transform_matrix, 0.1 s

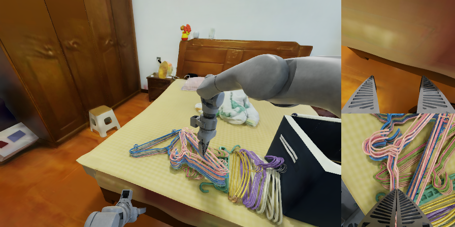R 584 -149 179, -3 0 -100, 67 -74 -2, 0. L 433 229 -100, 50 -1 -86, -1 -100 0, 119. Base. Camera 42 26 748, 86 0 -50, 1 -100 1
right matrix: 0.743 0.669 -0.028 0.584 0.669 -0.743 0.002 -0.149 -0.020 -0.020 -1.000 0.179; gripper: 0.000
left matrix: 0.864 -0.006 0.503 0.433 -0.003 -1.000 -0.007 0.229 0.503 0.004 -0.864 -0.100; gripper: 0.119
base: 0.000 0.000 0.000

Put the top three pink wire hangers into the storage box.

right matrix: 0.743 0.669 -0.025 0.586 0.670 -0.743 0.002 -0.148 -0.017 -0.018 -1.000 0.178; gripper: 0.018
left matrix: 0.864 -0.006 0.503 0.433 -0.003 -1.000 -0.007 0.229 0.503 0.004 -0.864 -0.101
